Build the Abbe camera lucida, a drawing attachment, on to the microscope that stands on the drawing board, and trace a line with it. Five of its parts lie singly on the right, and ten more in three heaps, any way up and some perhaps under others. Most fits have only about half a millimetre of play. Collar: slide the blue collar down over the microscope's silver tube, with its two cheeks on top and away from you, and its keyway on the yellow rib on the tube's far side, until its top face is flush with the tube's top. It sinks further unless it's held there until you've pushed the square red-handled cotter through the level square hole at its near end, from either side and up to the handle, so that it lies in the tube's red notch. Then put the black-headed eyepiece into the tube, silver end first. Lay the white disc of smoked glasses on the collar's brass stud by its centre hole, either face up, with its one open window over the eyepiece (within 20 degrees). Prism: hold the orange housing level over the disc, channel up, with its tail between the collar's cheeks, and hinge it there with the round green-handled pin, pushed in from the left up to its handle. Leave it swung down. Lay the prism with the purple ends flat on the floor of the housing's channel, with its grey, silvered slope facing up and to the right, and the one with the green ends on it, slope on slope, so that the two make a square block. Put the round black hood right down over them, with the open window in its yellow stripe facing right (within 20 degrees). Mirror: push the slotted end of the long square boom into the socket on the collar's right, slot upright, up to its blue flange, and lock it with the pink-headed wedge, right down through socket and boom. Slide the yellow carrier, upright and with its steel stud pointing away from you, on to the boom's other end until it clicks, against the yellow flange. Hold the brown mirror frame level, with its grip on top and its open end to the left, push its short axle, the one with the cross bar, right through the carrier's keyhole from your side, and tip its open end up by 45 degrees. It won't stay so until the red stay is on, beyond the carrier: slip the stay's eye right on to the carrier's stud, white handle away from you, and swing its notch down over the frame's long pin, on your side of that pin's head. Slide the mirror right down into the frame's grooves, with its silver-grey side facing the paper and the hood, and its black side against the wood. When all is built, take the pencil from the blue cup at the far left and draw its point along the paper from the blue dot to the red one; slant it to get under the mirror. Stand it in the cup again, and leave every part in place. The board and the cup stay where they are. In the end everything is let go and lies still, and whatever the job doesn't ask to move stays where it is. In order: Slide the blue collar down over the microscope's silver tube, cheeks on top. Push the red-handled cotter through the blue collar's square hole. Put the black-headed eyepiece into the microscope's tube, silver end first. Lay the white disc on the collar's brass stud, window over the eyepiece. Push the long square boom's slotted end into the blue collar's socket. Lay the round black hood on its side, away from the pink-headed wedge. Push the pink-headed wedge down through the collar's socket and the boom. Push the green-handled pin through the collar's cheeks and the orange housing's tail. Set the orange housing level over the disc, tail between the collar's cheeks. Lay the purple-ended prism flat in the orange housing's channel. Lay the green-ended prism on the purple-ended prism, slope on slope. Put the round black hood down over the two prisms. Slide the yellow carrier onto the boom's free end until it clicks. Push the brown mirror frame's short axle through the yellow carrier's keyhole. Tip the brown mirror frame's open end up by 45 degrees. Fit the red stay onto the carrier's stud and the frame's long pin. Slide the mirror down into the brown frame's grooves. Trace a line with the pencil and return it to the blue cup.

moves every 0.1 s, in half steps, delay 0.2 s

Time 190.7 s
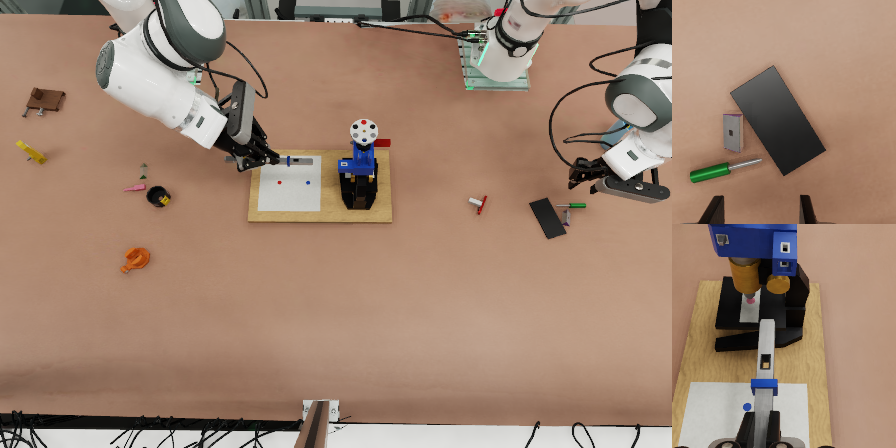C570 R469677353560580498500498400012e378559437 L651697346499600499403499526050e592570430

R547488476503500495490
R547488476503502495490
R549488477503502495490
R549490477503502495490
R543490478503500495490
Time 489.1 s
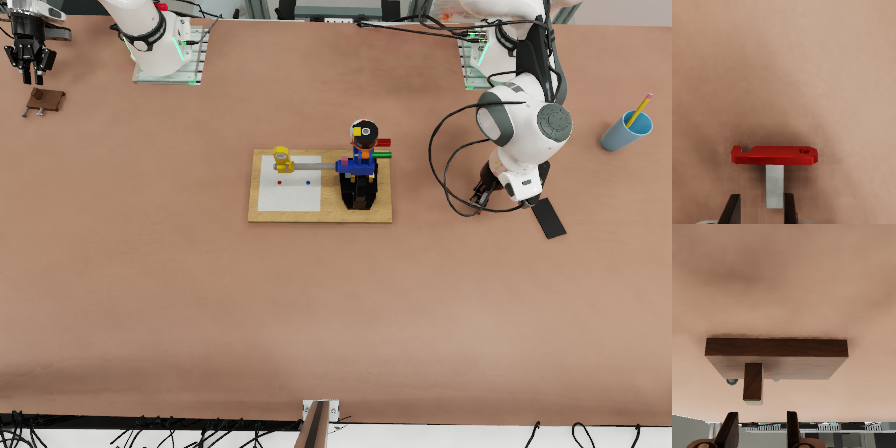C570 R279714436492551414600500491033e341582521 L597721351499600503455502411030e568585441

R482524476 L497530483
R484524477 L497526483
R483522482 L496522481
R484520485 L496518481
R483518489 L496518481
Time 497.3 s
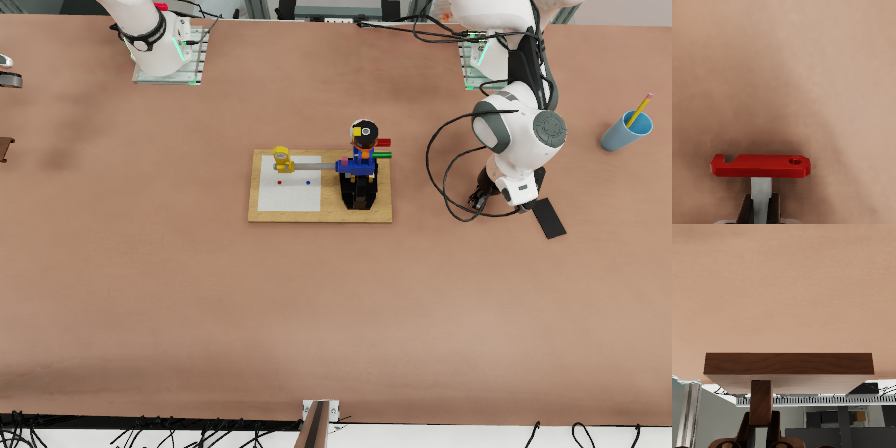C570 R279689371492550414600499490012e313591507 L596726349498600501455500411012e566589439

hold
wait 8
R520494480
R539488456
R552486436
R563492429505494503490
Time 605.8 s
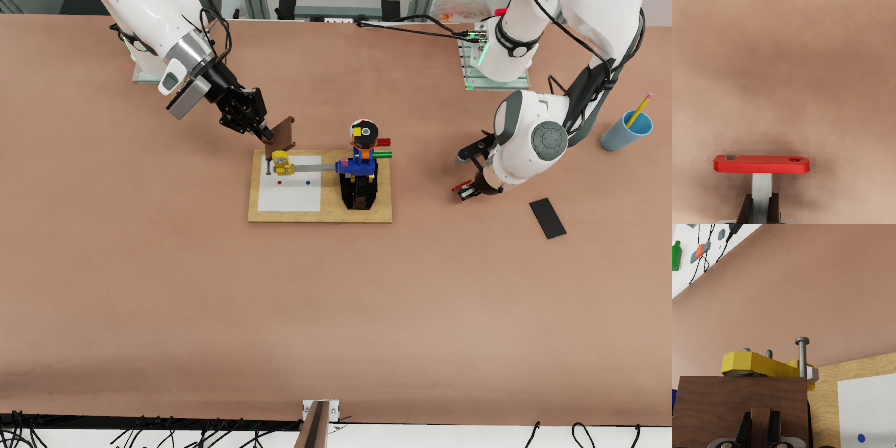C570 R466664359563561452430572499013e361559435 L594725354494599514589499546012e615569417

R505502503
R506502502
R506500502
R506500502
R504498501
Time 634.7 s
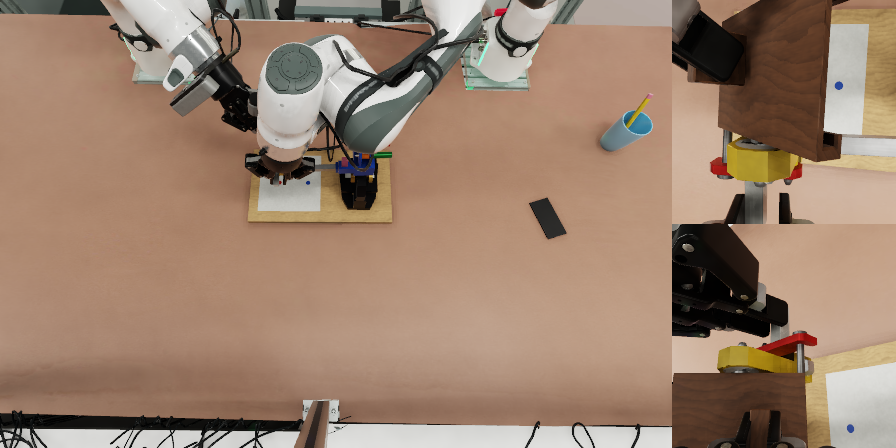C570 R467665360558568454425566503013e364557442 L471671339480598507598520503024e578597411

R534494503
R534494503
R534494503
R534494503
R534494503
R534494503
R534494503
R534494503
R534494503
R534494503
R518496502499498502490 L498498499
R502500501500500500490 L496494499
R502500501500500500522 L498486499
R503500499500500500522 L499476497
R503500499500500500522 L508458496502500501500
R502500501500500500514 L517444497
R503502507 L544446495506500502540
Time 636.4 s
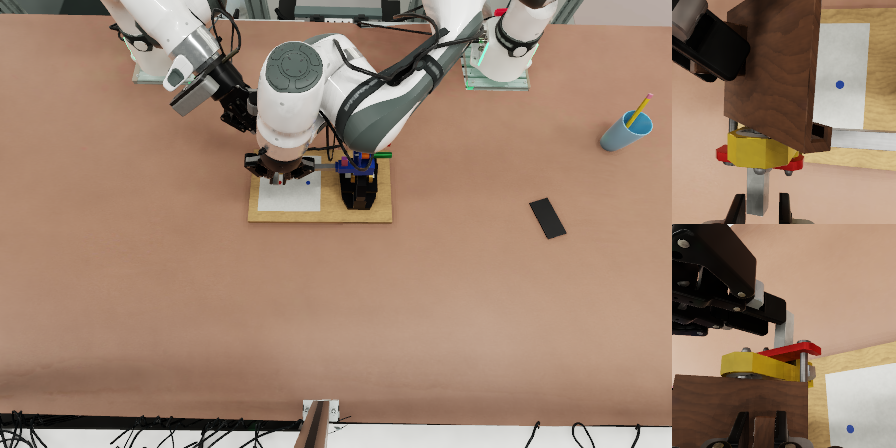C570 R467664359557568454425566503026e365557442 L470670339479598506598521503024e578597411

R503504509 L565452495509500501540
R503504509 L587476495512500500540
R503502509 L603498500514500497534
R503502509 L600510508514500497521
R503502509 L599518513514500497508
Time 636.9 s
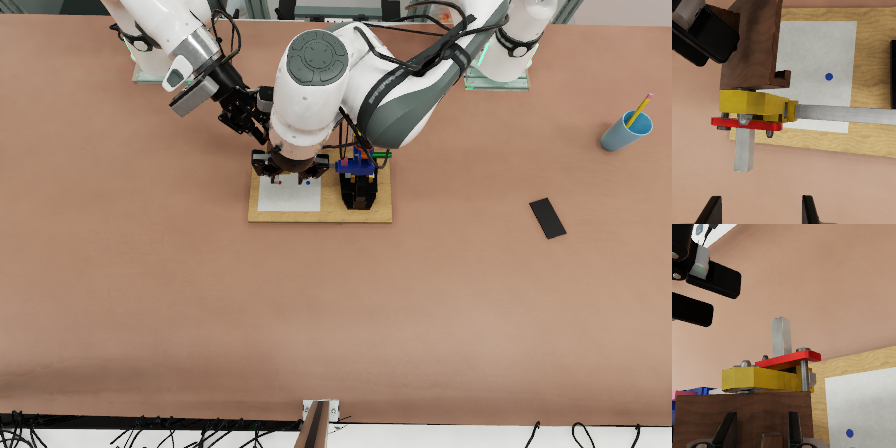C570 R467664358557568453425566503035e365557442 L478662335477597507597522505059e583592411

R502502508 L596520515513500499500
R501502506 L595520512513500499500
R499502504 L568514513509502501500
L569512512509502501500
L573514510509500501500
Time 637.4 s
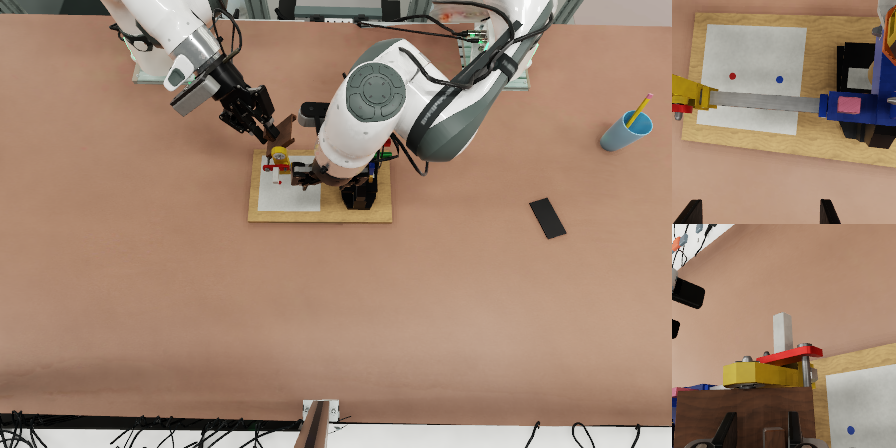C570 R467664359557568454425566503035e365557442 L496666333480597514598519509074e592584410

L582516506509500501500
L565512507506500502500
L568512506506500502500
L572512507509500501500
L583514504509500501500
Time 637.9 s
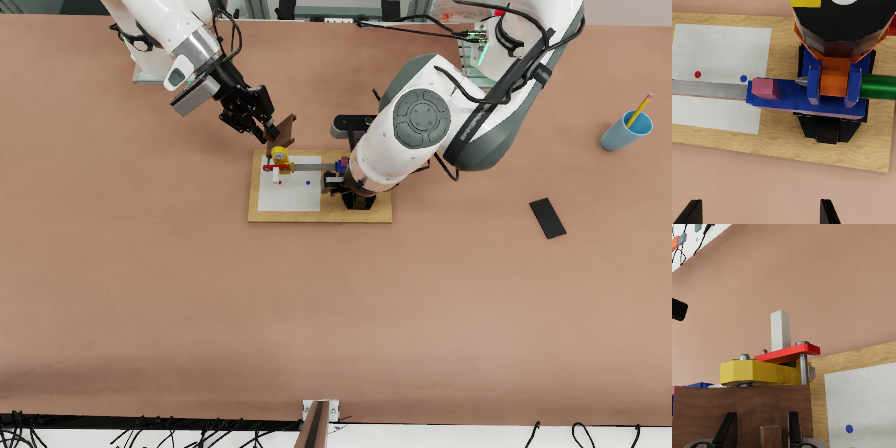C570 R467665359557568454425566504035e365557442 L510670331480596518598518511074e598580410

L564510504507502500500
L570510506509500501500
L574510508510500499500
L587514507512500500500
L568508509510502499500
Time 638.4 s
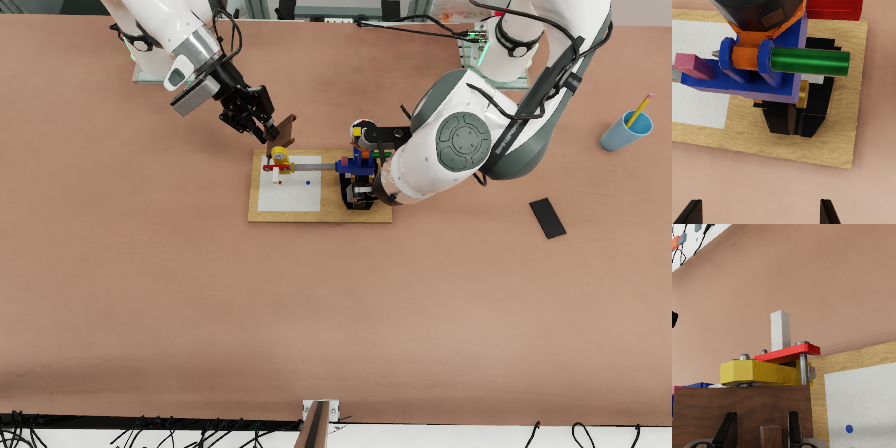C570 R467665359557568454425566504035e365557442 L523673329480595522598517513074e603578410

L572508507510502499500
L574508508510502499500
L585512506512500500500e540490498
L566506510509500501500e535490497
L571508508510500499500
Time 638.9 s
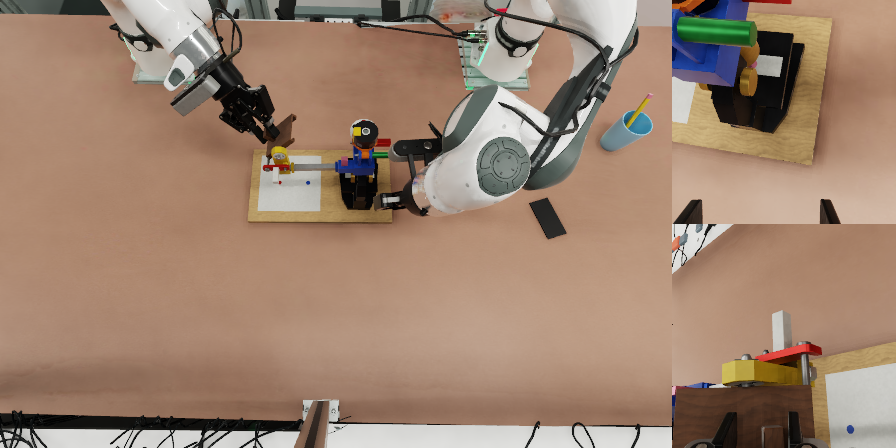C570 R467665359557568454425566503035e365557442 L536677327481595526598516515074e608577409

L575508509510502499500
L587512507511502498500
L564508508508504498500
L568510506508502498500
L573512505509502497500
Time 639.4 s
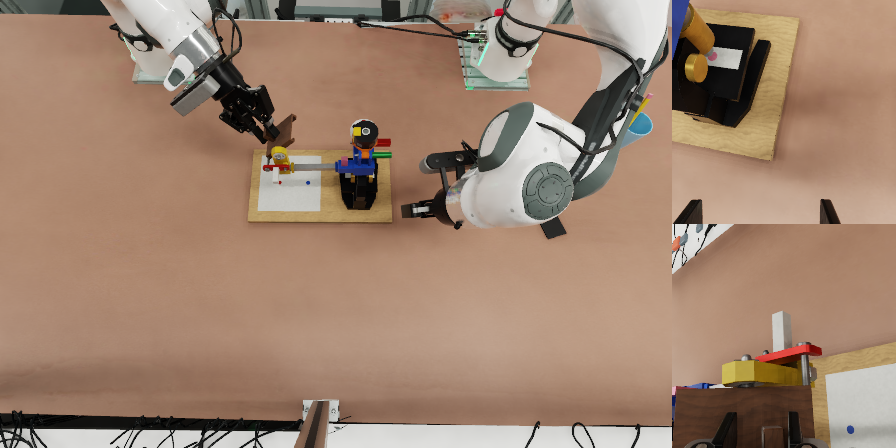C570 R467665359557568454425566503035e365557442 L550680326480593531597515518074e613577407

L586516504511502498500e539504488
L568512502508502498500e537504488
L572516500508504498500
L576522497509504497500
L584528496511504495500
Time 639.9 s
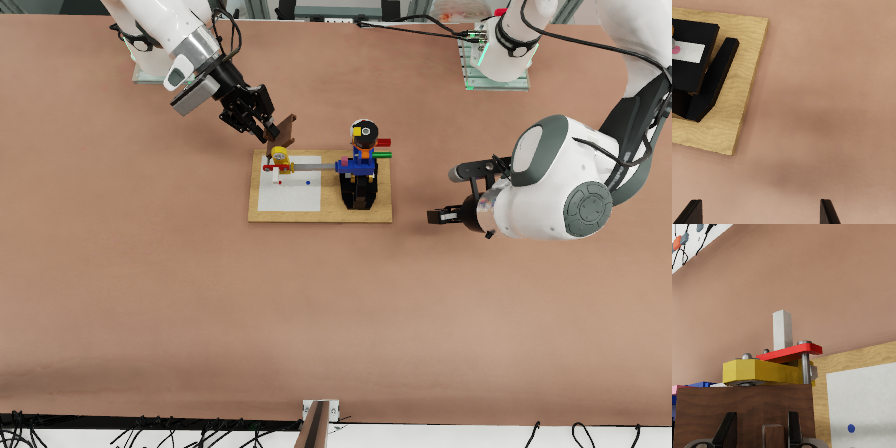C570 R467664360558568454425566503035e365557442 L564682325479591535597514521074e619577406

L564524497508504496500
L568524495509504497500e537520476
L577524493509504497500e541524474
L586526489511504498500
L564520490508504498500
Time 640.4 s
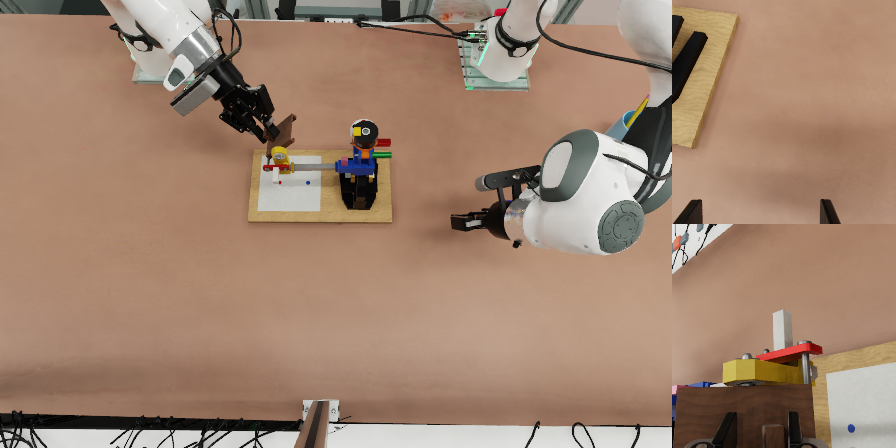C570 R467664360558568454425566503035e365557442 L577686324480590539597512522074e624578404

L566520486508504498500
L569522486509504497500e541536470
L580524483509504497500e549542465
L561518483508504498500
L565520481510502499500
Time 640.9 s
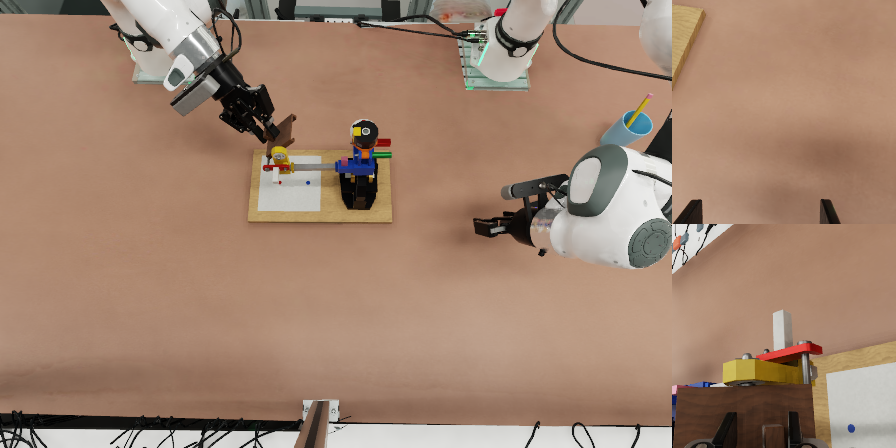C570 R467664360558568454425566503035e365557442 L591690324481588543597509524074e630581401

L571524482510502499500
L580526483511502498500
L563522484508504498500e546546470
L569524483508504498500e550552471
L571526482510502499500
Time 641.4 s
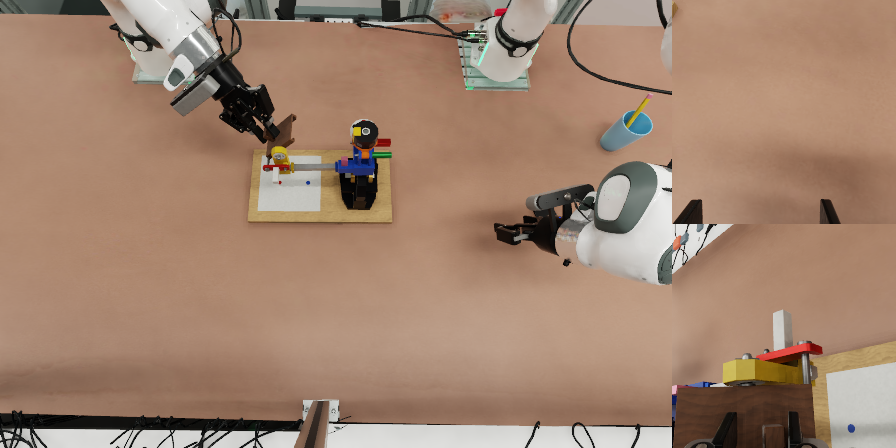C570 R467664360558568454425566503035e365557442 L604694322481586547596508526074e637585398

L583530483513500499500
L563524484510500499500
L563526484510502499500e544560474
L572530485508502498500e548564474
L581532486511500498500
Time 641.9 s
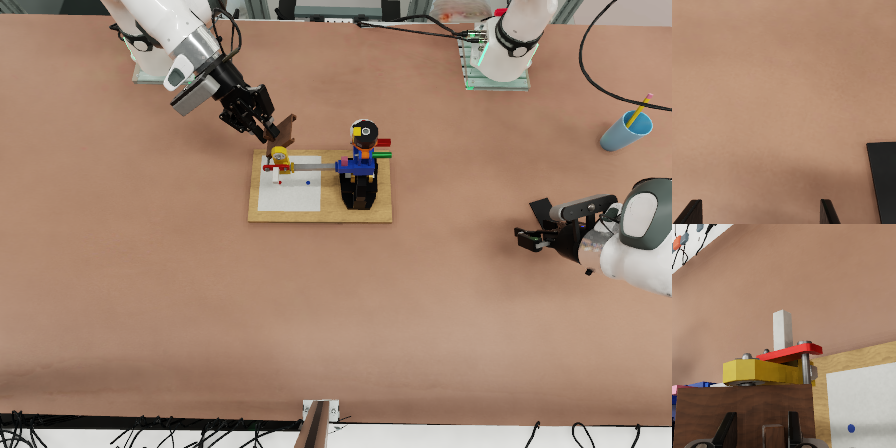C570 R467664360558568454425566503035e365557442 L618699322481584551596506527074e645591395

L562524486507498500500
L565528488510498499500
L569532490510500499500e540572479
L580536491511502498500e541580477
L581542489510500499500
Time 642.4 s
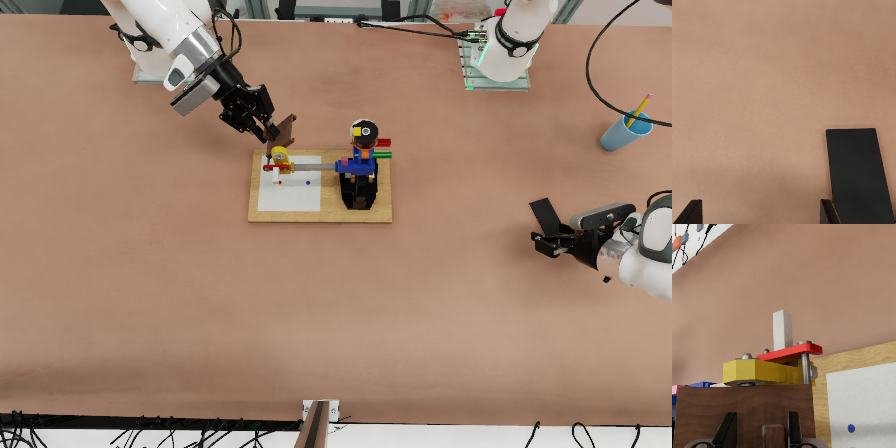C570 R467664360558568454425566503035e365557442 L630704321481581555596503528074e652599392

L576542490509498501500
L565540492509498501500
L555532493509500501500e527574484
L540520493507502500500e524564489
L532516492
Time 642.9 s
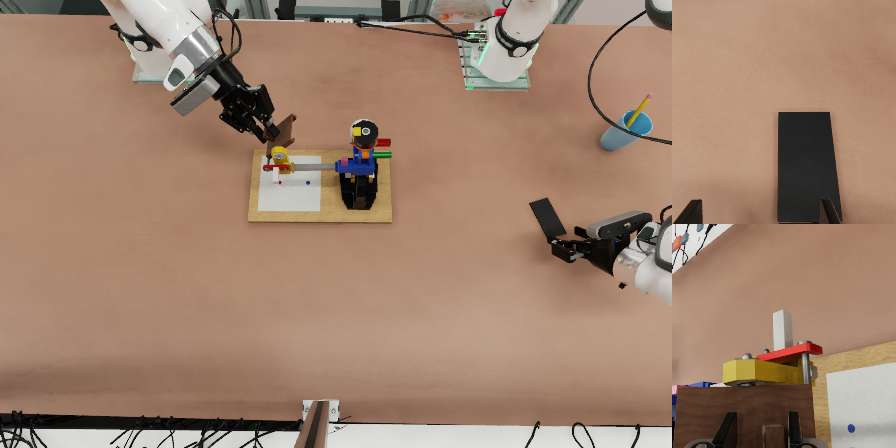C570 R467664360558568454425566503035e365557442 L644711321481579559596501529074e657608390

L527514492
L528514494
L526512498504500498500
L526512498e518546495
L527512499506500499500e519550496
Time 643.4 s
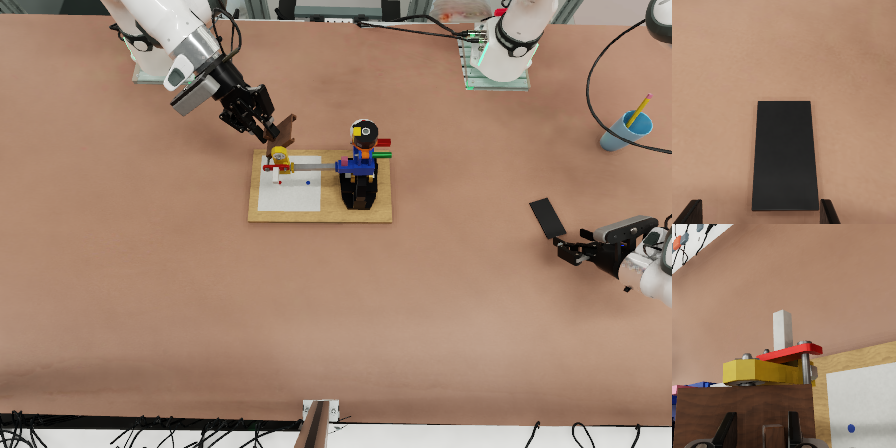C570 R467664360558568454425566503035e365557442 L648714321481577560596501529074e660615389

L523512498
L518514498504494501500
L516512498503496499500
L511506498
L507502497
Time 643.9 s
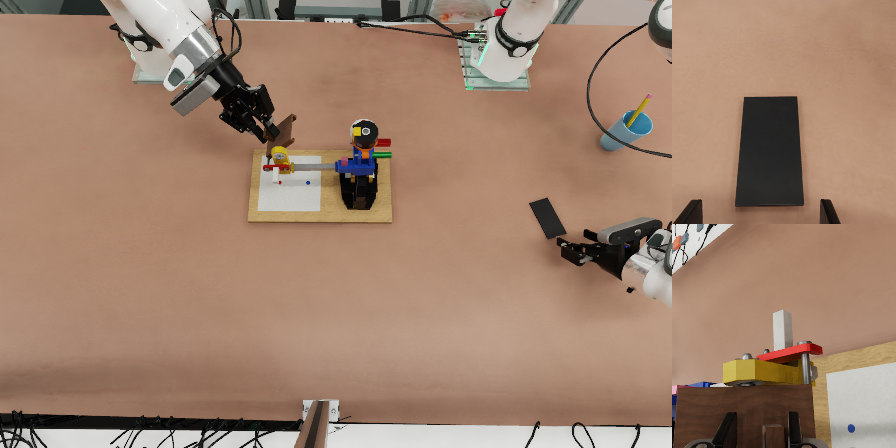C570 R467664360558568454425566503035e365557442 L651716321481577561596501528074e662619389

L507500497
L508500498
L506502499
L503504499
L501504498
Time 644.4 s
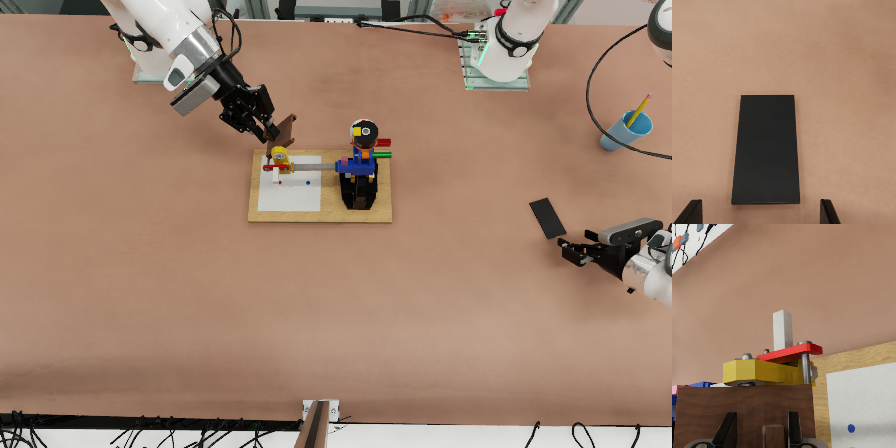C570 R467664360558568454425566503035e365557442 L652716321482577562596500528074e663620389

Le504514501
hold
hold
hold
hold
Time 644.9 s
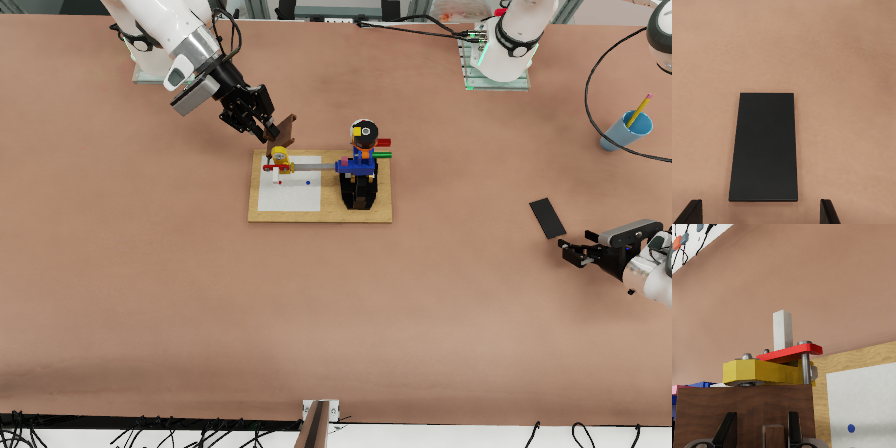C570 R467664360558568454425566503035e365557442 L653716321481576562596500529074e663622389

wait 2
L497506508
L497514512
L494526520
L491534528
L490540529e537500520
L490538529e541500522
L488528521
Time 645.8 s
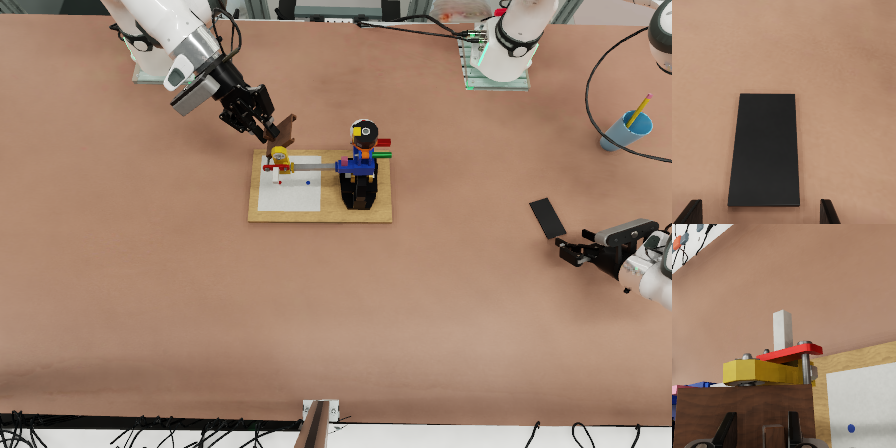C570 R467664360558568454425566503035e365557442 L652719322482576563596499529074e664623389

L490526519
L492522516
L491522518
L490518515e526500515
L492518516e528502516
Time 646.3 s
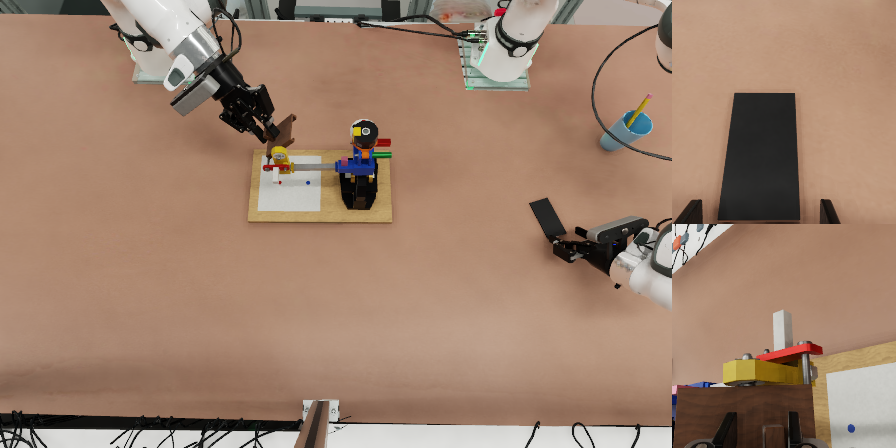C570 R467664360558568454425566503035e365557442 L651723326481575563596499529074e669624391

L489518517
L491518518
L492516516
L491512511
L492510509
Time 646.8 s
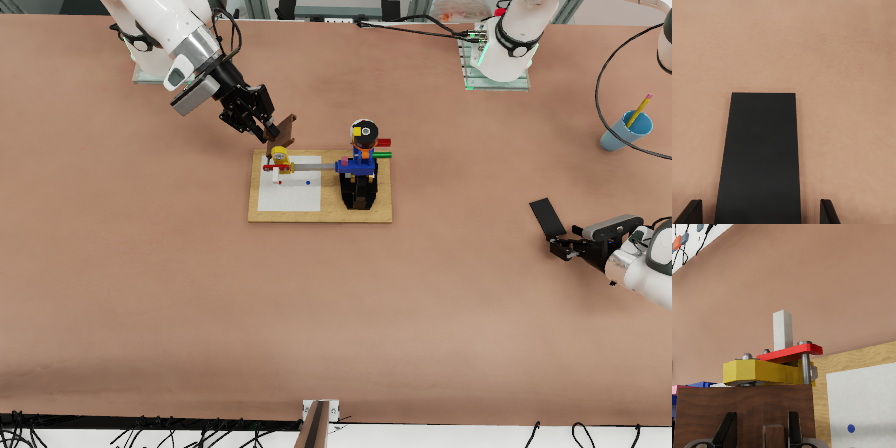C570 R467664360558568454425566503035e365557442 L651725327482576563596499529074e671625392

L491508506
L493508507
L495506508
L497502508
L501498506
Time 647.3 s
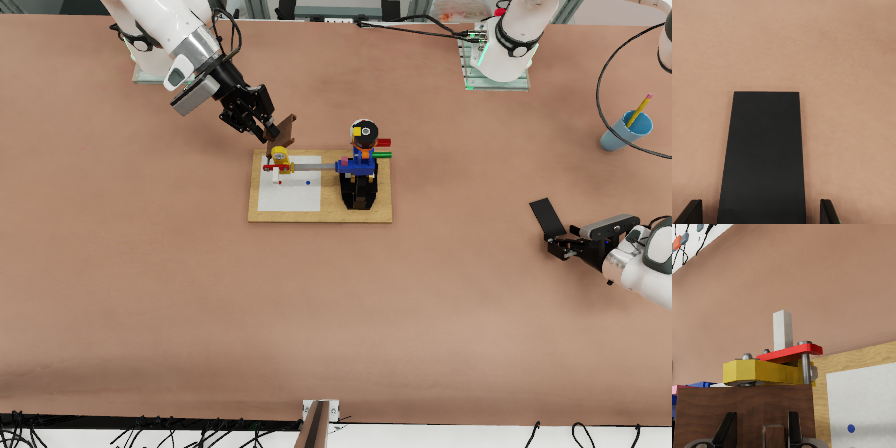C570 R467664360558568454425566503035e365557442 L650726328481576562596500529074e672625393

L503496502
L504494501
L504494498
L503496499
hold
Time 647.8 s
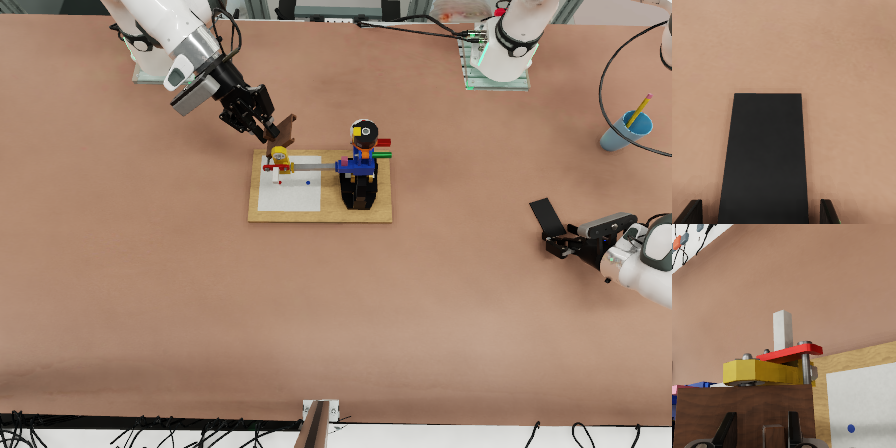C570 R467664360558568454425566503035e365557442 L650727328481576562596500529074e673625394

hold
hold
hold
hold
hold
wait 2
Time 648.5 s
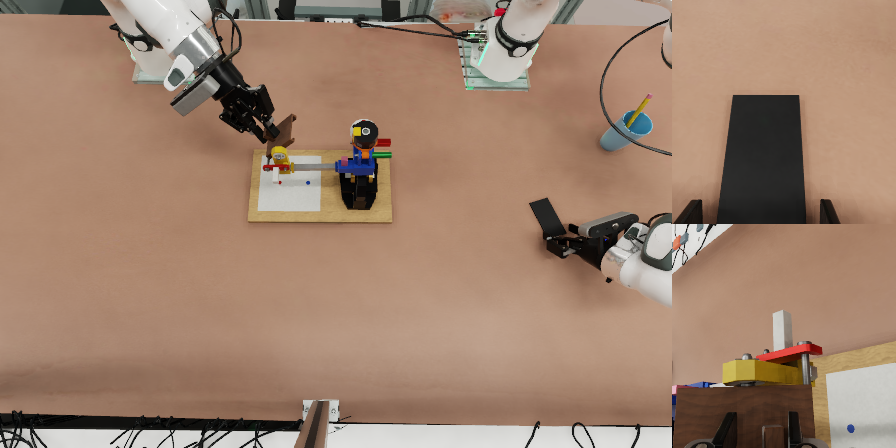C570 R467665360558568454425566503035e365557442 L650726329481576562596500529074e673624394

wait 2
R499498502 L499500497500500500460
R495494504 L499500497500500500460
R493490507 L499500497500500500460
R490488512 L499500497500500500460
R483488518 L499500497500500500460
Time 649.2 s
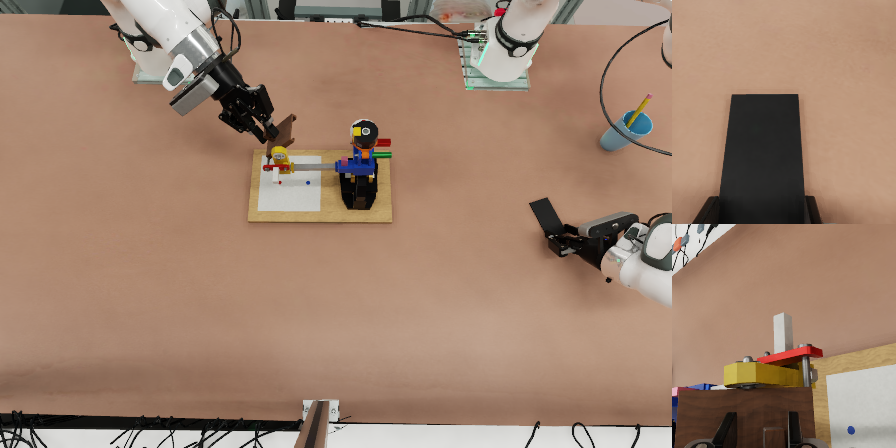C570 R467664359558567454425566503035e365557443 L650726329482576562596500529056e673624394

R481488521 L499500497500500500460e506514502
R478480526 Le508516503
R475472531504498501500
R470464535501492506465
R465454535499488509465 L498502503
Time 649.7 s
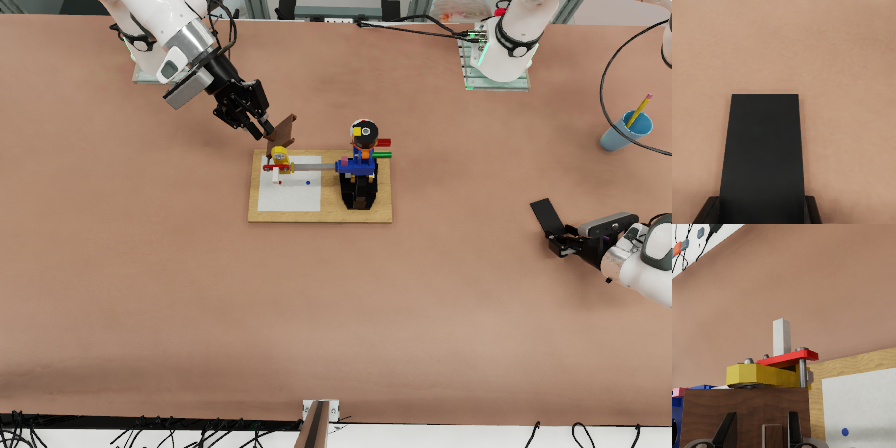C570 R464662360556568452423564502035e363555448 L650726328483577562596499528055e673624394

R464452529496480517465 L498502503
R463454524495476523480
R465462517494470527495 Le511520505
R467468510492468531500 Le509518504
R473478501492462531500
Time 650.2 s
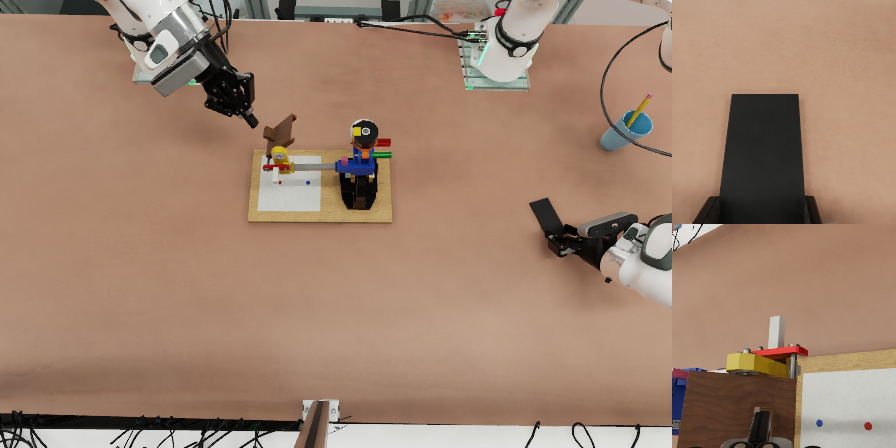C570 R459657363551573455416554493000e359554459 L650726329482576562596499529055e674626394

R476486496492460531500
R480494494494458527500
R482500491495456526500
R487506491497454522500
R494510494498450518500
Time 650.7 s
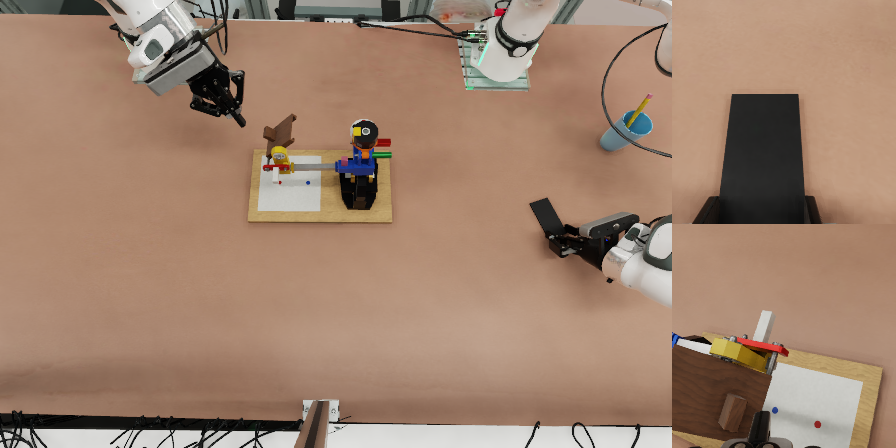C570 R453657362545581463411535469000e356554463 L650726328481576562595500530055e675628395

R501514496498448513500
R505516496498448511500 Le503510502
R511520495499448504500 Le503512502
R515522495498448499500
R518522495498448496500
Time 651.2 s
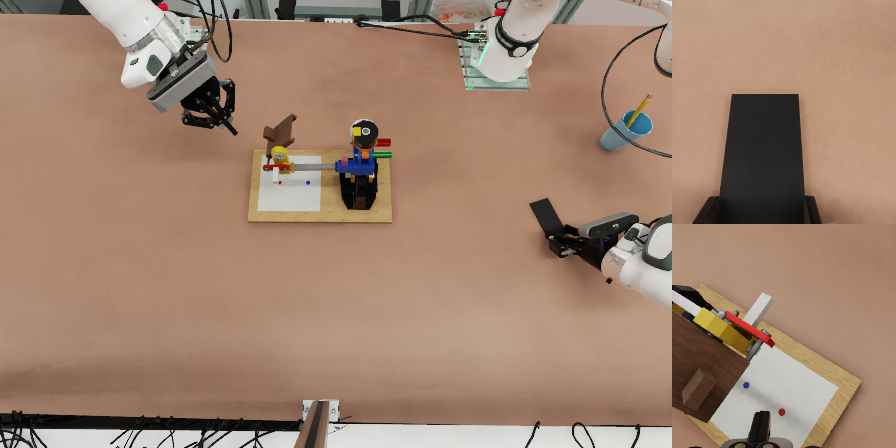C570 R449660360544586474422522441000e353555457 L650726328482576562596499529055e675628395

R518522495496450492500e503508452 L506500502
R519520496493450488500e497510453 L506500502
R519520496493450486500 L504500501
R521520497489452483500
R524518499488454478500
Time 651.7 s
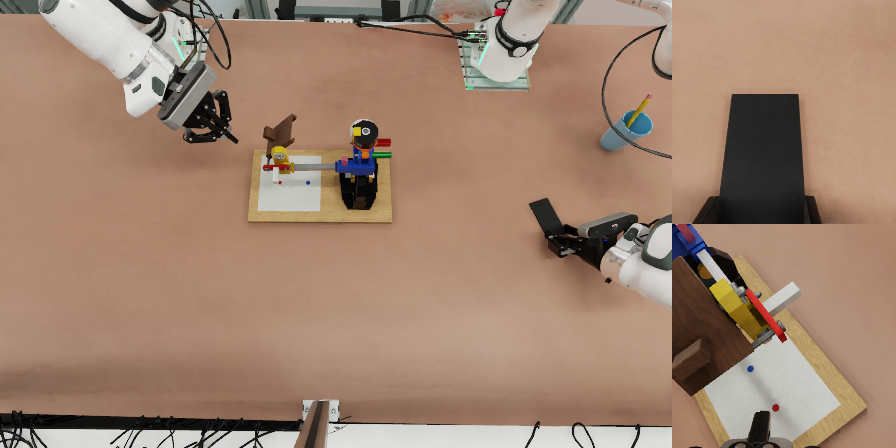C570 R448666358552584485446519418000e351557449 L650726328482576562596499529055e676629395

R528514504486456474500
R531508508485456468500
R534504510484460463500
R536502511484462458500
R542502513485466457500
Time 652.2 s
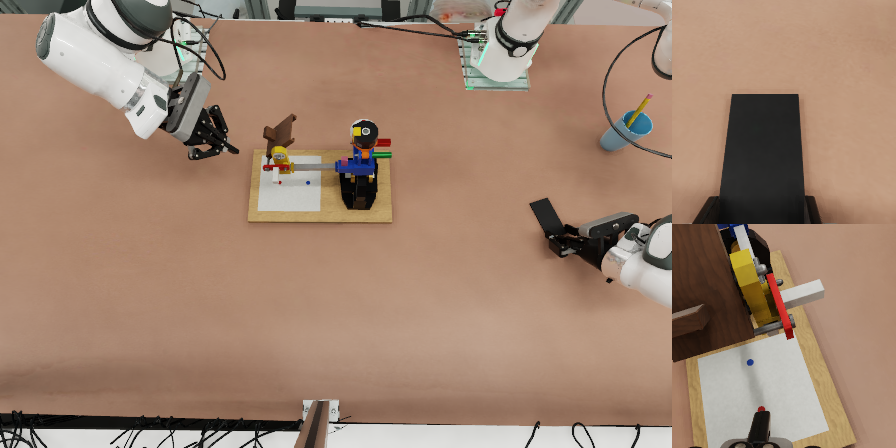C570 R447672355560580492474510404000e347561439 L650726328481576562596500529055e676629395

R544502517484470458500
R551500517488476463500
R556498517493482471500
R550496519497488479500
R547496516498494484500
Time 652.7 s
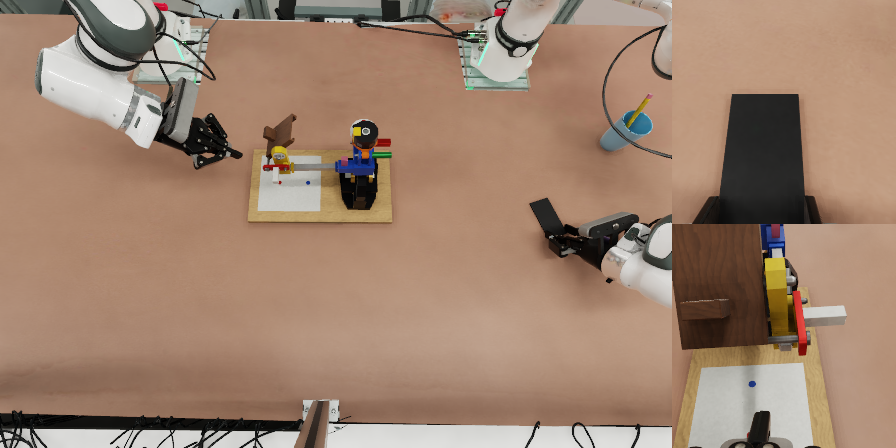C570 R449674354573568496494501400000e333570429 L650726328481576562596500529055e676629395

R543496511499496490500
R541496510501496491500
R537498510500496493500 Le503508502
R537496505503498492500 Le503508502
R538496504503498492500
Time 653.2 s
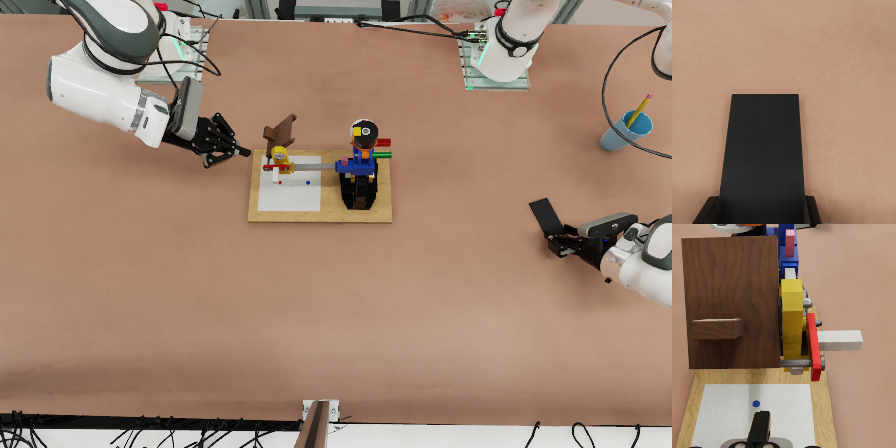C570 R454674356577564498498499400000e330575424 L650726328482576562596500529055e676629395

R534496503503500492500
R531496504503500492500
R526496505503500492500
R523496505504500493500
R521496504504500493500
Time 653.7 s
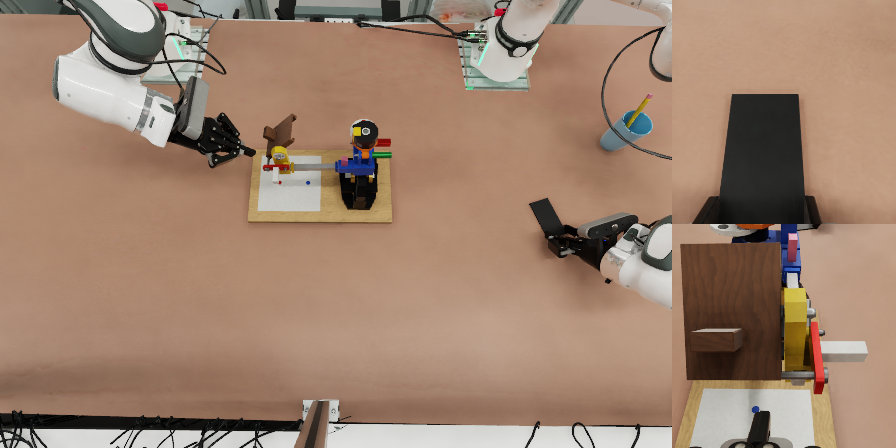C570 R456674356577564498499498400000e331575423 L650726328482576562596499529055e676630395

R521496504504500493500
R521496504504500493500
R517496504504500493500
R511496502503502495500
R503496499
